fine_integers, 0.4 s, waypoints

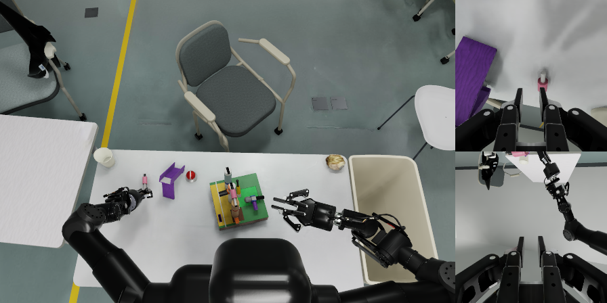R 285 -104 418, 26 95 -16, -96 26 -6, 21. L 400 409 77, 53 -7 -85, -13 98 -16, 24. Camera 28 29 1372, 41 3 -91, 6 -100 0
28535,-10354,41770,-11441,14122,9025,2084,40035,40926,7682,-2232,25811,-1637,2409

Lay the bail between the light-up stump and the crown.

28535,-10354,41767,-11440,14134,9028,2136,41461,42103,5065,-2414,26162,587,2390
